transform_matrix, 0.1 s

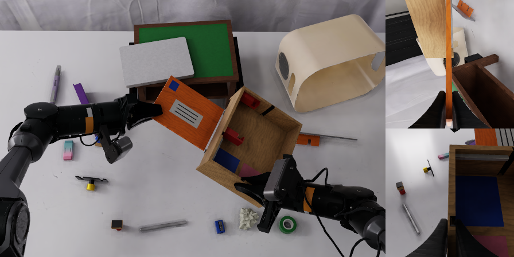R 274 -88 163, 32 85 -41, 92 -39 -8, 6. L 415 94 203, 31 -89 -33, 8 37 -93, 5. Camera -9 8 972, 45 1 -89, 2 -100 0
right matrix: 0.230 0.918 0.323 0.274 0.346 -0.387 0.855 -0.088 0.910 -0.084 -0.407 0.163; gripper: 0.006
left matrix: -0.947 0.082 0.311 0.415 -0.261 0.371 -0.891 0.094 -0.189 -0.925 -0.330 0.203; gripper: 0.005

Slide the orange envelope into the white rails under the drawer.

right matrix: 0.229 0.918 0.323 0.274 0.347 -0.387 0.854 -0.088 0.910 -0.084 -0.407 0.162; gripper: 0.000
left matrix: -0.943 0.075 0.323 0.414 -0.274 0.371 -0.887 0.091 -0.186 -0.926 -0.330 0.199; gripper: 0.000
